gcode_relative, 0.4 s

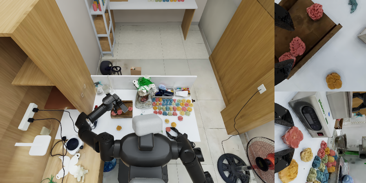R 272 -248 15, 69 64 -34, 68 -73 0, 53. L 443 246 93, 0 0 -100, -72 70 0, 69. Camera -144 30 1395, 53 3 -85, 2 -100 -2

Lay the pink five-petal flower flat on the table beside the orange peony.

T1 G91 G1 X-0.7 Y0.4 Z0.3 A0.0 B0.0 C0.0 S34.5
T2 G91 G1 X0.0 Y0.0 Z0.0 A0.0 B0.0 C0.0 S70.2
